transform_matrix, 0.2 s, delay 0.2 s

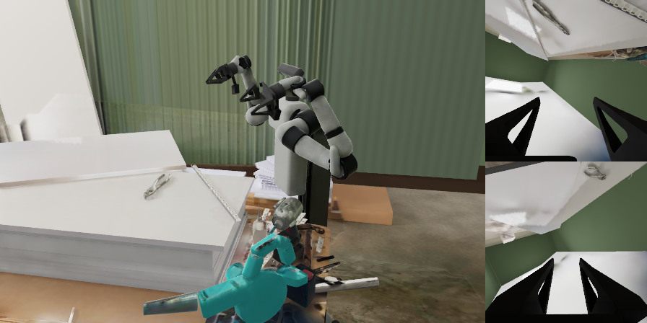R 276 -242 526, 92 20 -35, -7 93 35, 43. L 277 245 519, 92 -3 -38, -10 94 -31, 89. Camera 826 1701 880, -32 -88 -34, -94 34 0
right matrix: -0.395 -0.072 0.916 0.276 0.295 0.934 0.201 -0.242 -0.870 0.350 -0.348 0.526; gripper: 0.043
left matrix: -0.370 -0.100 0.924 0.277 -0.327 0.945 -0.028 0.245 -0.870 -0.312 -0.382 0.519; gripper: 0.089

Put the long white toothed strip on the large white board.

right matrix: -0.492 -0.345 0.800 0.282 0.221 0.839 0.497 -0.227 -0.842 0.421 -0.336 0.520
